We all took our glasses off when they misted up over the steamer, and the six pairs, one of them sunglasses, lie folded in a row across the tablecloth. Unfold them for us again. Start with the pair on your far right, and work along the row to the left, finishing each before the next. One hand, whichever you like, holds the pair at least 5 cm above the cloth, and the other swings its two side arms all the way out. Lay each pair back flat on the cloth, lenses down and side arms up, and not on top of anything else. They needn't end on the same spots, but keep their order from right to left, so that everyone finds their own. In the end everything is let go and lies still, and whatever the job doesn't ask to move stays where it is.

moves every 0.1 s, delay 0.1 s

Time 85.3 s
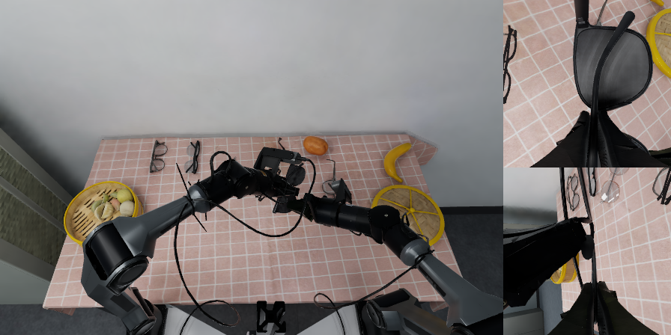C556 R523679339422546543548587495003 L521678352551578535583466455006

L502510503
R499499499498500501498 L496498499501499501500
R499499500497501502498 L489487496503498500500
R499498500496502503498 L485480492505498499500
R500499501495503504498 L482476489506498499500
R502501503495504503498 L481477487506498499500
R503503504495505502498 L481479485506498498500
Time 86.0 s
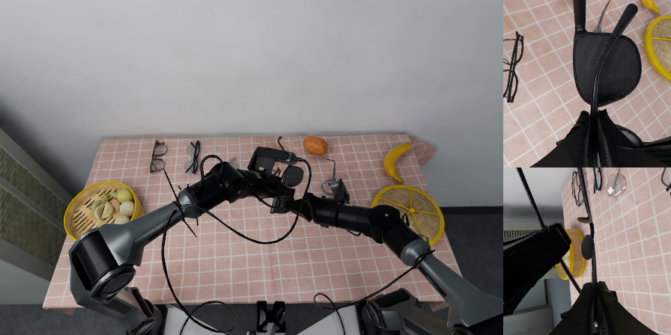C556 R521677338420543541544590491003 L517672349552576540583468454006

R504504505495505502498 L481483482506497498500
R505504506495506502498 L482486481506497498500
R506505507496506500498 L487491487505498499500
R508506509496507500498 L488495488505498499500
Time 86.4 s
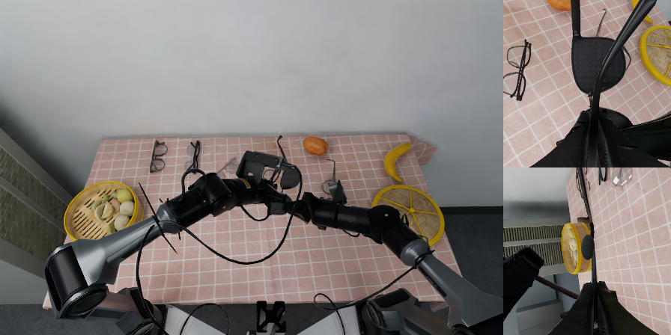C556 R520676336417541538539591487003 L512666344553571546583469453006

R509506510496508500498 L488498488505498498500
R509506511497508500498 L488498487505498498500
R509506511497508500498 L491500490503498499500
R509505512496508500498 L491501492505497498500
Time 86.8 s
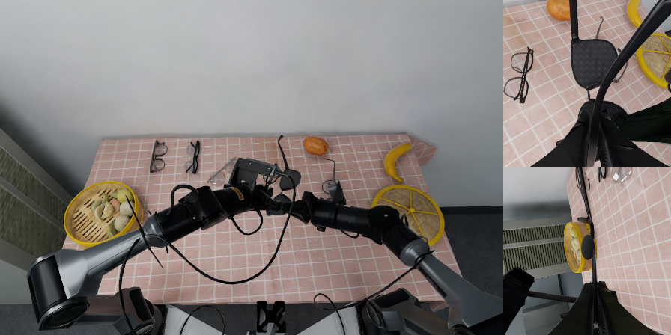C556 R519676335417541538537591484003 L510663340555566552582470451007

R509505512495509501498 L492502493508496496500
R509505512495509501498 L492502493510496495500
R509504512495509502498 L492503494511495495500
R509503513494510503498 L492503494512495495500
